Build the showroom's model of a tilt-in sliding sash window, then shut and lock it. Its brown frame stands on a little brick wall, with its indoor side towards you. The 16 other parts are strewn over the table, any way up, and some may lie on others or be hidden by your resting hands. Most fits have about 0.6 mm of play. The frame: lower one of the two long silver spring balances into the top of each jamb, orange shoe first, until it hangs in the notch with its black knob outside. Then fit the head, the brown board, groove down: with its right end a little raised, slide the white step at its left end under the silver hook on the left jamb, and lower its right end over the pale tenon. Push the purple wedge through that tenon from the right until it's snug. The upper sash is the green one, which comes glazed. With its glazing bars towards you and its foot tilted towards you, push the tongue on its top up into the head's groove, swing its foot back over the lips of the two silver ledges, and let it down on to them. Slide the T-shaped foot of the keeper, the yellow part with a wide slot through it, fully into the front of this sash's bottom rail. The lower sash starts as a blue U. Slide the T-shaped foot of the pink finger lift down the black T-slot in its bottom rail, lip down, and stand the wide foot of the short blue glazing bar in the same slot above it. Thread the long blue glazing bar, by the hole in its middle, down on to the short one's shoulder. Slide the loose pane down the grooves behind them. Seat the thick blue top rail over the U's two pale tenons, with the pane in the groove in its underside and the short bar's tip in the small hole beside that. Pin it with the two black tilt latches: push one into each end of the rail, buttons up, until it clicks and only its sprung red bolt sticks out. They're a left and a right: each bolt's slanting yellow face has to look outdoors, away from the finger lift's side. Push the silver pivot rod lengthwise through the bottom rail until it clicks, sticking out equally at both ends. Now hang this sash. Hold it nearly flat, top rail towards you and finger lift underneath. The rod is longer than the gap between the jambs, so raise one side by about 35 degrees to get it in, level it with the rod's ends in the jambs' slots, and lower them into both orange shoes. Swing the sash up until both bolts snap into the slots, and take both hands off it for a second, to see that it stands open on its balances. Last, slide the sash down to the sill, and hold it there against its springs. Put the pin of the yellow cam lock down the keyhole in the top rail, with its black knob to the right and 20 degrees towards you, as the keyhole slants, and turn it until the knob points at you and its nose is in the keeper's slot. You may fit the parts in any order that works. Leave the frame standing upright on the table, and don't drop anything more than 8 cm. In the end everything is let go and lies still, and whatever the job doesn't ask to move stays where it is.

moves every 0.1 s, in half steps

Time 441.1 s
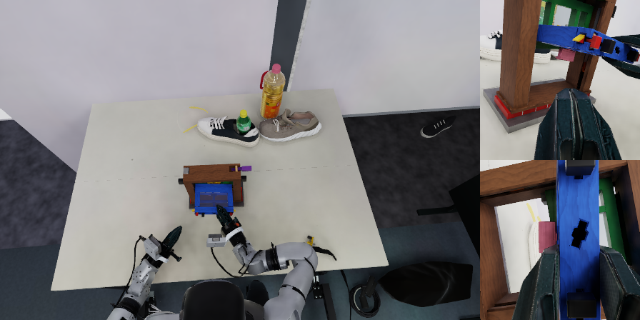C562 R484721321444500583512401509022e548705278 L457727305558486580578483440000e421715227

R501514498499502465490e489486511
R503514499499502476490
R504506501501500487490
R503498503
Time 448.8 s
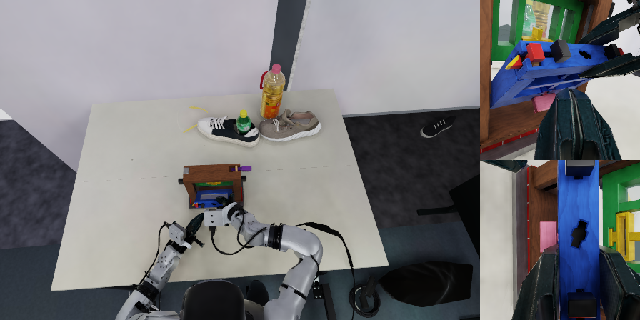C562 R484725326446562557496430571022e547687281 L474725315557487581579483441000e427722239

L506496502
L504496501
hold
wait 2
L508498507
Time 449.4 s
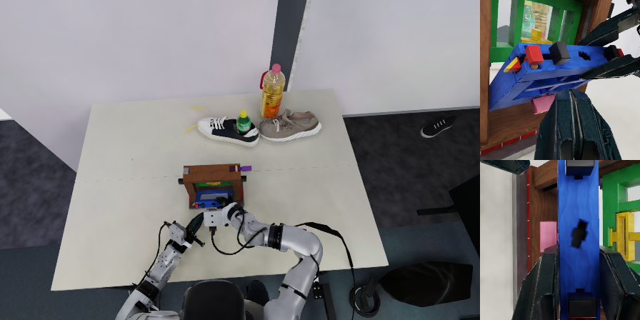C562 R484725326446562557496430571022e547687281 L475725315557486581579483441000e427722239

L514498514
L513500516
L510504513500498500500
L508504512
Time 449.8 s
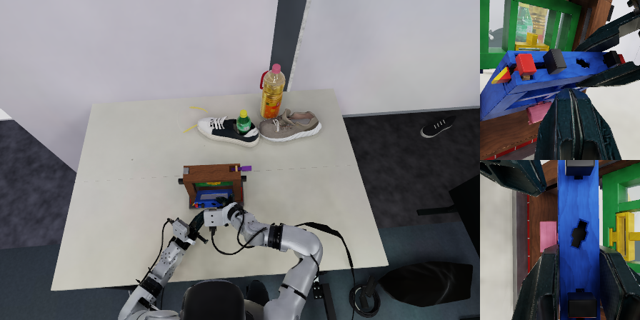C562 R484725326446562557496430571022e547687281 L477724318558485580579483440000e429723241

L507502514
L504500510
L505502509
L505502509
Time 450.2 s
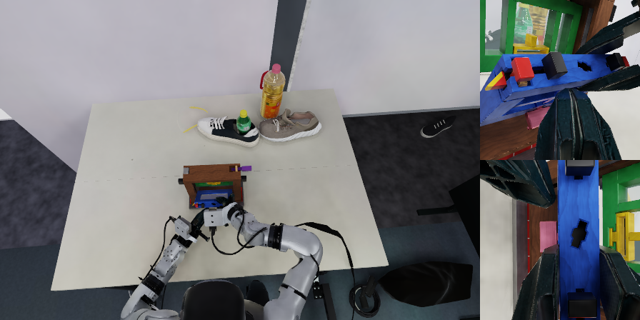C562 R484725326446562557496430571022e547687281 L478724320557485581579483441000e430724243

L504500506
hold
hold
hold
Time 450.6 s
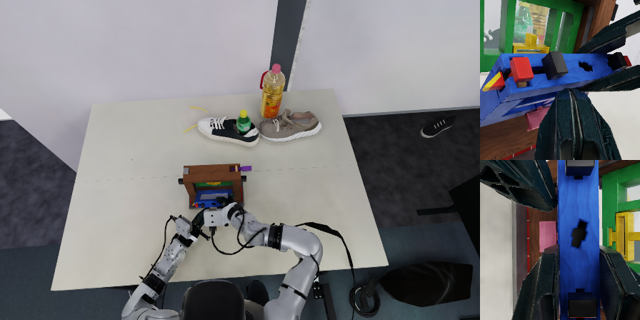C562 R484724326446562557496430571022e547687281 L479724320557486581579483441000e431724244

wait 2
R498502499
R498502499500500500514
R500502500500500500514
R500502500500500500511
hold
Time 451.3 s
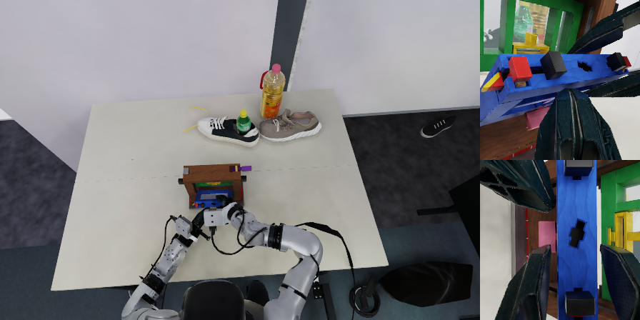C562 R484724326446561558496429571034e547687281 L479724320557486581579483441000e431724244

hold
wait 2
R514486482
R529468466
R536456452
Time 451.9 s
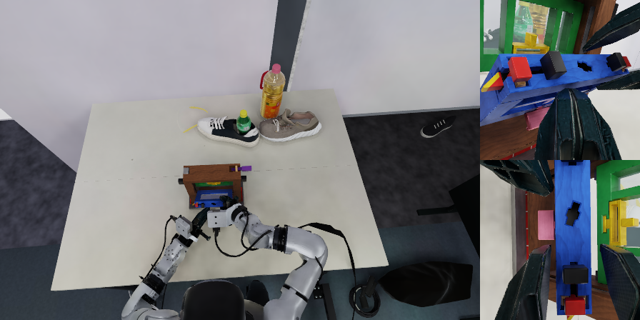C562 R487722325447561559496429570034e550685280 L479724320557486581579483441000e431724244

R534452449
R519472463 L498488510
R504490478 L498478521
R497502490 L496474531
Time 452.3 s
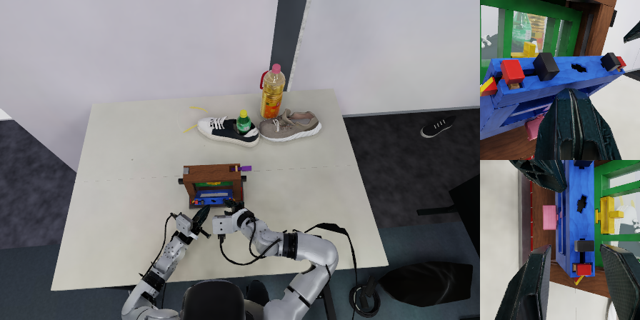C562 R491716319446561558496429570034e555681276 L480721322558485580579485440000e430723246

R500502496 L493476534
L491482537
L490490535
L491496529
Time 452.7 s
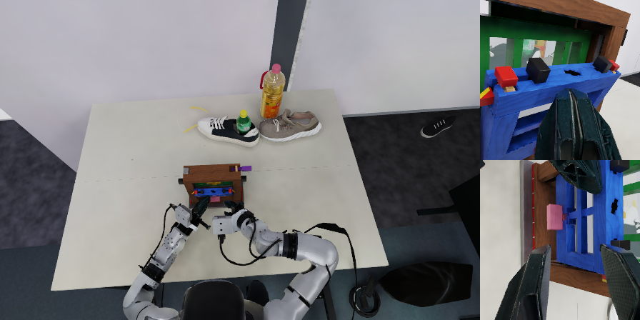C562 R491716318446561558496429571034e555681276 L479717327558484580579485440000e431722251

L492500520
L493500519
L493500517
L495500517
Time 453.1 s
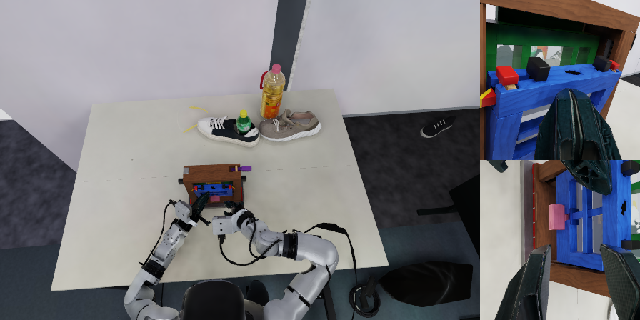C562 R491716318446561558496430571034e555681276 L479716331558485580579485440000e432721253

L493500517
L493502519
L493500519
L492500520
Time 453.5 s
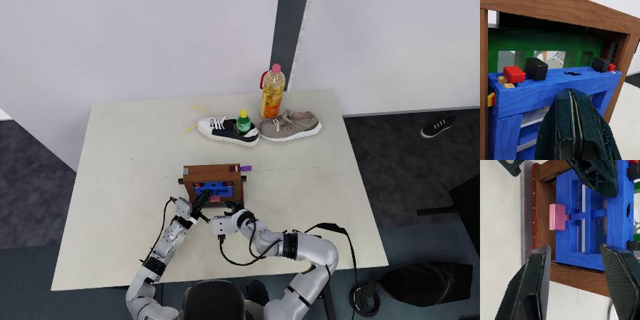C562 R491716318446561558496430571034e555681276 L479716332559485579578485439000e432721255

L492502514
L493502508
L494502504
L497502503
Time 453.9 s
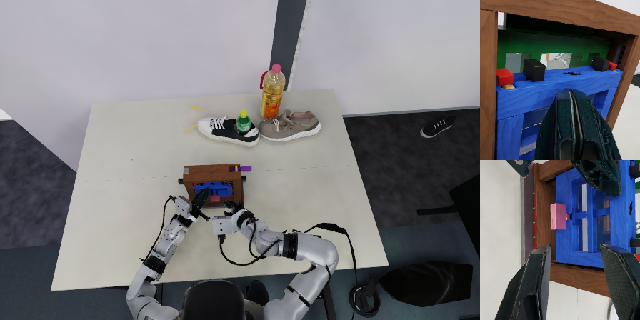C562 R491716318446561558496430571034e555681276 L479716334558485580579485440000e433721256

L497502503
L497502503
L497502503
hold
hold
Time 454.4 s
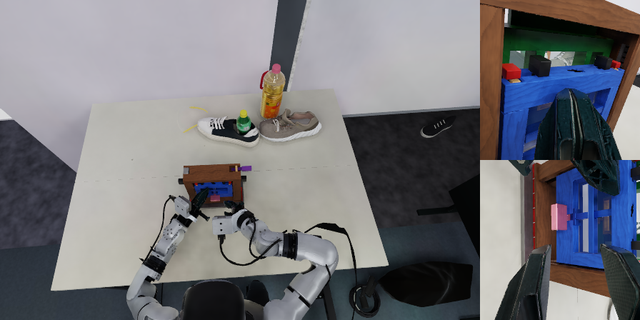C562 R491716318446561558496430571034e555681276 L478716334557486581579483441000e433721255

hold
hold
L496500494
L493500491
L494502489
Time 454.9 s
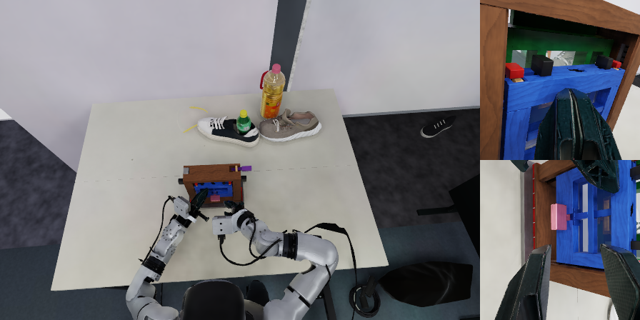C562 R491716318446561558496430571034e555681276 L477716334557486581579483441000e432721255

L492502488
L491502485
L492500488
L497500492
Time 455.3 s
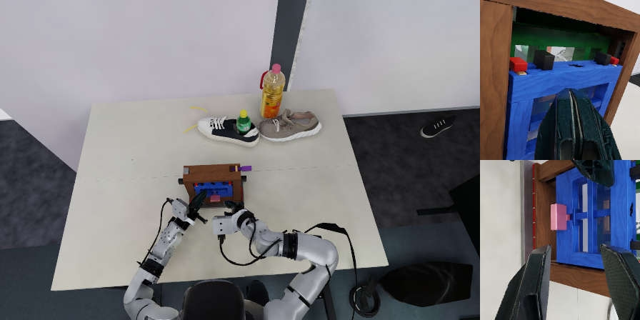C562 R491716318446561558496430571034e555681276 L476717332557486581579483441000e431721253

L498500495
L497502497
hold
hold
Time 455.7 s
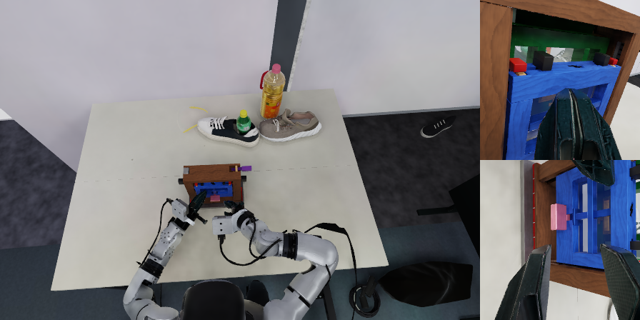C562 R491716318446561558496430571034e555681276 L476717332557485581579483441000e431721253

hold
hold
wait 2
R523510492497494490500
R545520484497488480500
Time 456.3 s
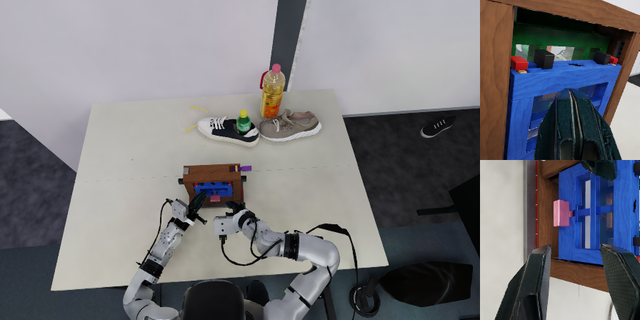C562 R494717318447564556493431572034e557680274 L476717331557485581579483441000e431721253

R562528475497482471500
R564532470496476468500
R546526476497480475500
R547528474498480473500
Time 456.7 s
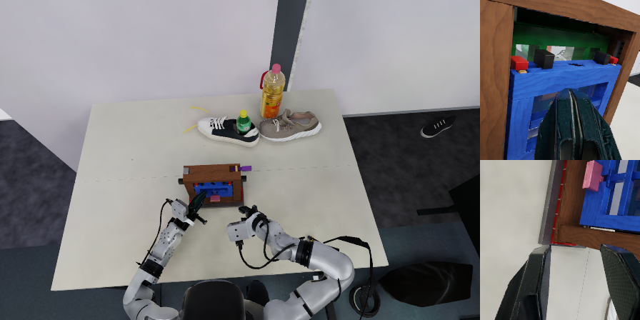C562 R505721314453573550475435571034e563677267 L476717331557486581579483441000e431721253

R557534471495480470500
R555530477496482473500
R554532474496480473500
R562536473495480470500
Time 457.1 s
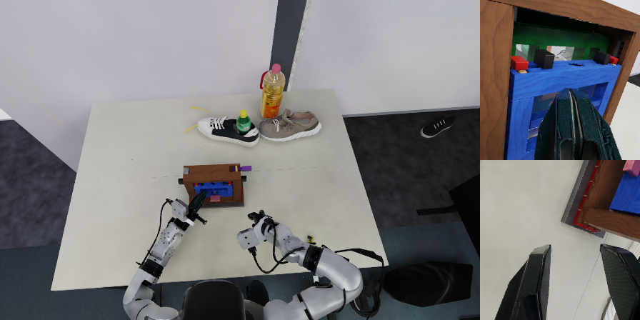C562 R514725310460580544457441568034e567676260 L476717331557486581579483441000e431721253

R557532476495484474500
R556534473493484474500
R564536470492482471500
R560532474493484474500
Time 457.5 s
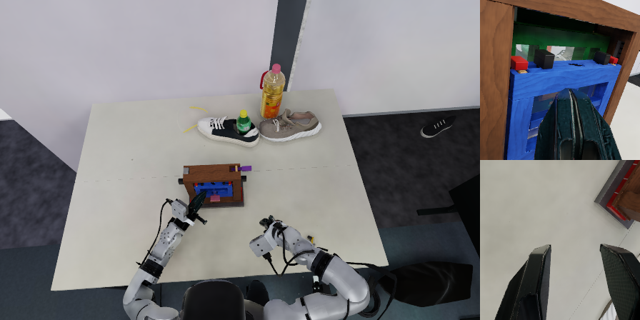C562 R525729306470587540441450564034e569675254 L476717331557486581579483441000e431721253

R560534474492482473500
R566538470490482470500
R560534474493486474500
R561534471493484474500
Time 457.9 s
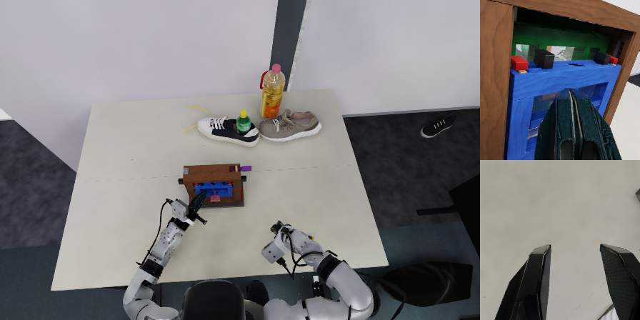C562 R535734302480591535428462558034e570675250 L476717331557485581579483441000e431721253

R567536469492482471500
R561532471492486473500
R561532471492484473500
R569534467492484471500
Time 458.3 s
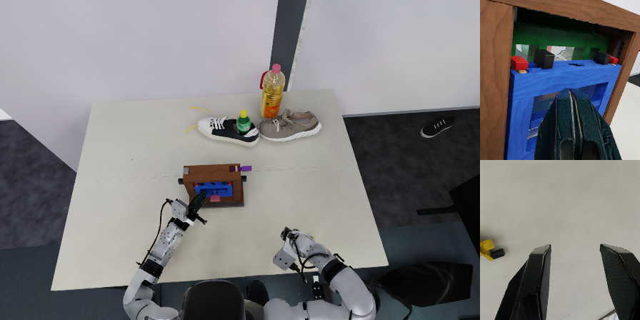C562 R544738299490594532418474552034e571675247 L476717331557485581579483441000e431721253

R561532471493486475500
R554530472492486477500
R552530473492488477500
R554528472492490477500
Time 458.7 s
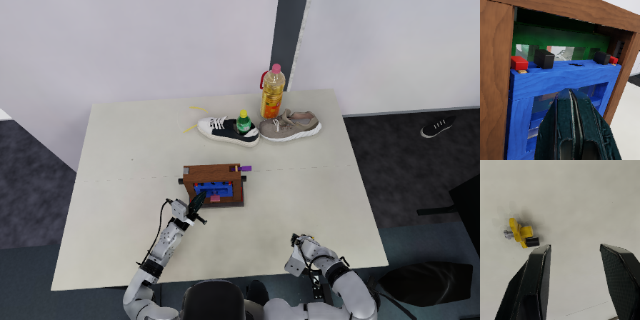C562 R555742295503595530410489543034e571674245 L476717331557485581579483441000e431721253

R544524477494492483500
R537520478494494487500
R530518480494494489500
R527518481493496491500
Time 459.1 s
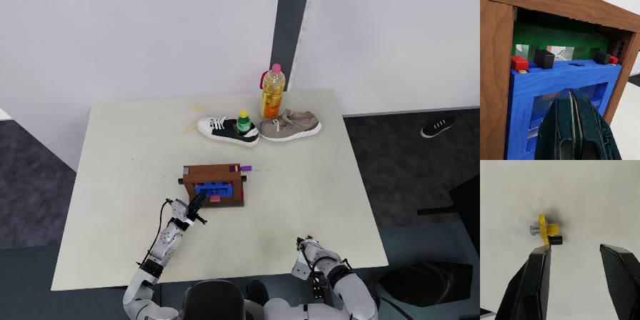C562 R560744293509595529408497538034e571674244 L476717331557485581579483441000e431721253

R523516481495498491500
R523516481495498491500
R520514482494498493500
R520514482494498493500
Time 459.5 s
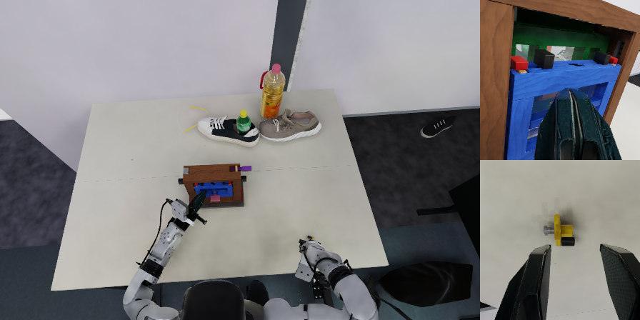C562 R563745292513595529407501536034e571674244 L476717331557485581579483441000e431721253

R516514483493500495500
R513512484495502496500
R508510486
R507510488
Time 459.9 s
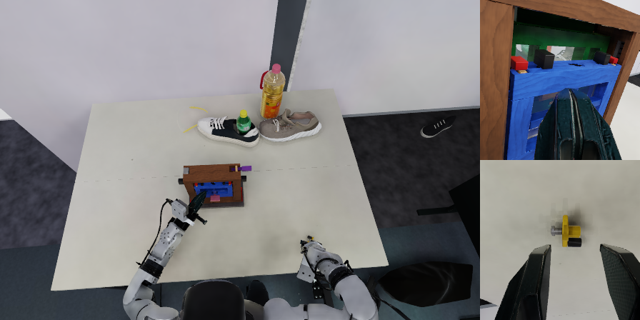C562 R564746292515595529407503535034e571674243 L476717331557485581579483441000e431721253

R505510487494502500500
R505510487494502500500
R504506491
R503504493
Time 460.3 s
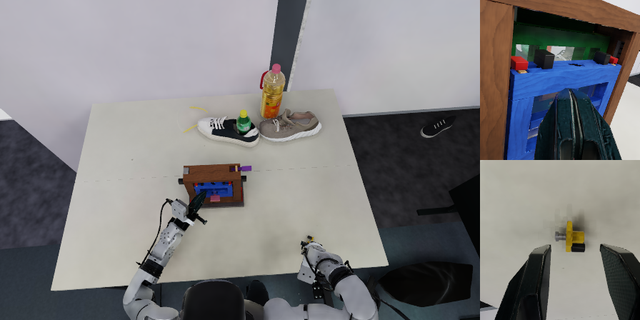C562 R565747290515595527407504536034e571674243 L476717331557485581579483441000e431721253

R501504496
hold
hold
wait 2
R501518507501500503492
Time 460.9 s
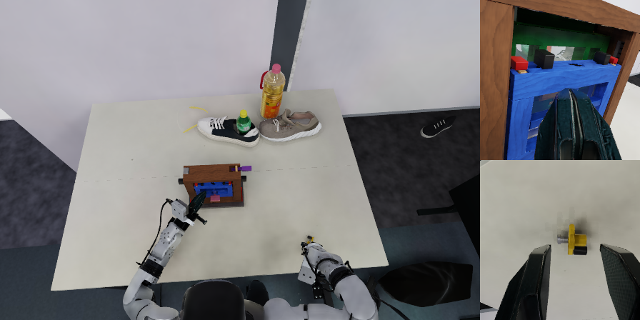C562 R565748290515595526407504536033e571675244 L476717331557485581579483441000e431721253

R506538513503500503492
R511542515
R514534514
R511522511
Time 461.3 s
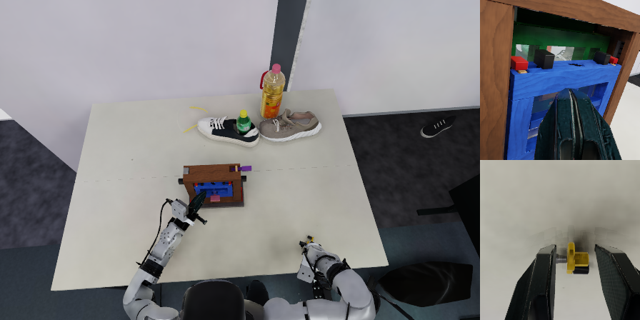C562 R565754292513595527407502536027e571677248 L476717331557485581579483441000e431721253

R507518509
R506510507
R505504504
R504500501
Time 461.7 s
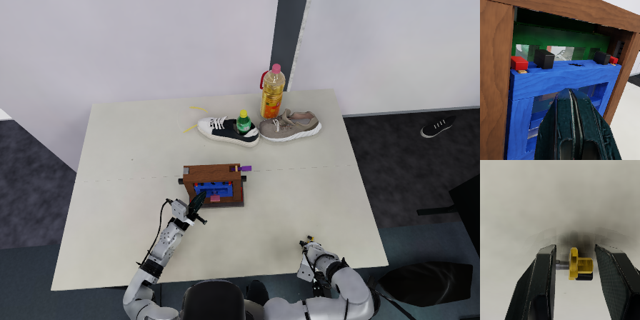C562 R566756293513595527407503536027e571678250 L476717331557485581579483441000e431721253

hold
R502500501503500499473
R500500500503500499473
R500498500500500500487
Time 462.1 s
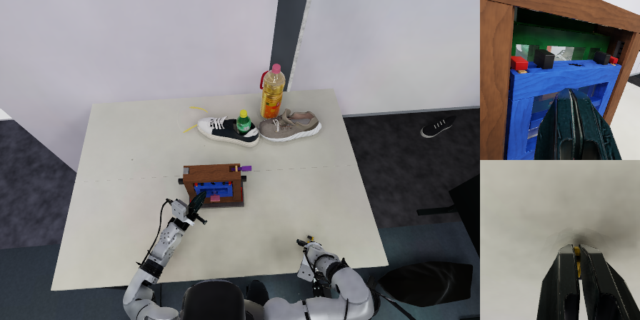C562 R567756293514595528407503537004e571678250 L476717331557485581579483441000e431721253

hold
hold
hold
R499484502
